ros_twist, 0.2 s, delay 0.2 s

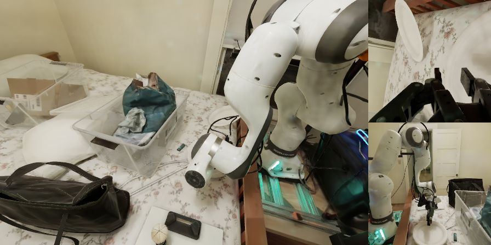R 287 12 116, -16 -89 -42, -24 45 -86, 33. Camera 341 569 692, 16 -75 -64, -96 -26 7

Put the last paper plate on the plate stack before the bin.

twist: {linear: {x: -0.030, y: -0.134, z: 0.006}, angular: {x: -0.03, y: 0.24, z: -0.01}}
gripper: {position: 0.032}
